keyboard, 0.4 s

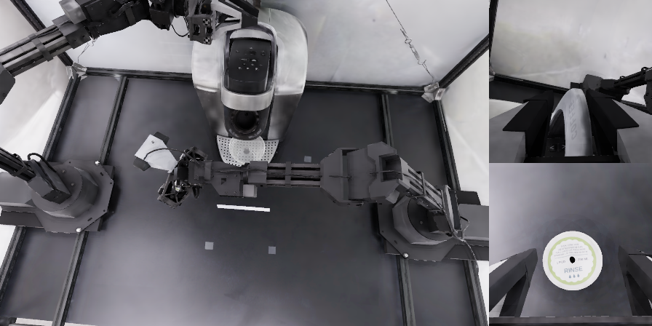R -172 713 229, -42 88 22, 46 0 89, 60. L 12 377 417, 99 4 -14, -12 -29 -95, 24. Camera 786, 0 93 36, 100 0 0

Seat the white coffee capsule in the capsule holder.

R> f1 w1 L> w1 x1
